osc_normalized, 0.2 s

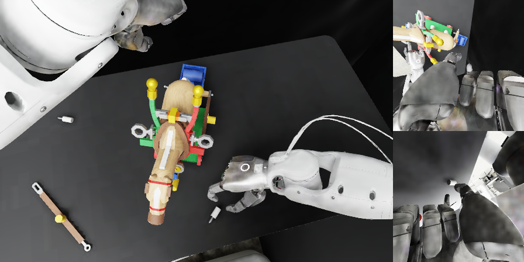R 295 -39 42, -35 38 -86, -74 -68 0, 27, tips -40 -83 194, -37 -115 194, -18 -80 94, 2 -81 88, 23 -81 82. L 572 40 386, 41 12 -90, 63 -75 19, 32, tips -41 80 195, -40 120 196, -17 77 97, 3 78 91, 24 78 85. Camera 265 36 727, 33 -7 -94, -21 -98 0

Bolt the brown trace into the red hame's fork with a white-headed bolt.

[-0.005, 0.004, 0.003, -0.007, -0.007, 0.006, 0.39, 0.000, 0.000, 0.000, 0.000, 0.000, 0.000, 0.000, 0.000, 0.000, 0.000, 0.000, 0.000, 0.000, 0.000, 0.000, 0.000, 0.000, 0.000, 0.000, 0.000, 0.000, 0.31, 0.000, 0.000, 0.000, 0.000, 0.000, 0.000, 0.000, 0.000, 0.000, 0.000, 0.000, 0.000, 0.000, 0.000, 0.000]
